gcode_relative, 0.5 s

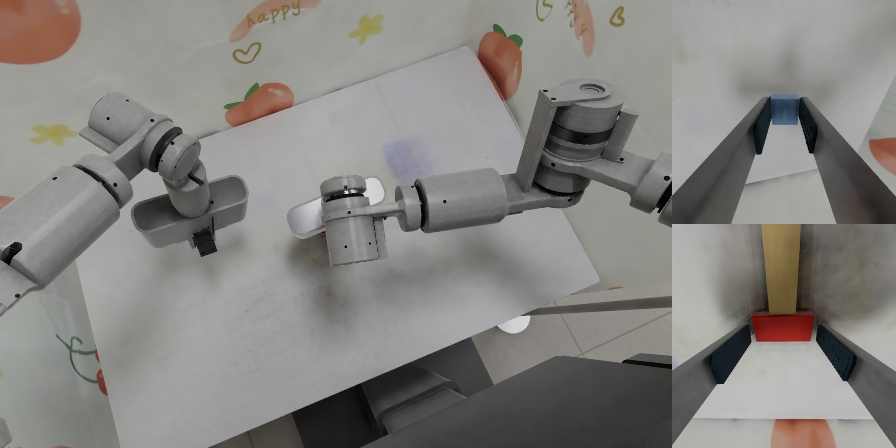R 411 -2 24, 14 0 -99, -1 100 0, 68. L 456 237 86, 0 24 -97, -1 97 24, 26. Camera 216 73 833, 22 -9 -97, -39 -92 0

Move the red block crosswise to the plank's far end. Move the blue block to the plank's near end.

T1 G91 G1 X-1.0 Y-1.2 Z42.7 A-0.3 B0.0 C0.1 S78.9
T2 G91 G1 X0.0 Y0.0 Z0.0 A0.0 B0.0 C0.0 S14.6
